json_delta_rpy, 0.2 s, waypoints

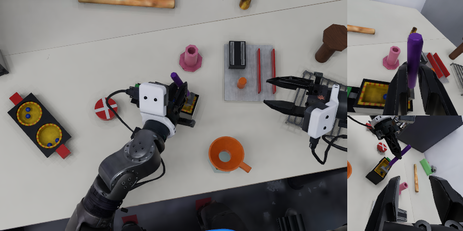R 287 -183 224, 45 86 -24, 68 -15 72, 33. L 358 -34 142, 77 -56 -30, -46 -82 34, 13. Camera 77 36 958, 26 -5 -96, -20 -98 0

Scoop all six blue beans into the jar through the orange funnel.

{"right": {"position": {"x": 0.1, "y": 0.2, "z": 0.1}, "grip": 0.42}, "left": {"position": {"x": 0.0, "y": 0.1, "z": -0.2}, "rotation": {"roll": -0.4, "pitch": -0.1, "yaw": -0.4}, "grip": 0.00}}
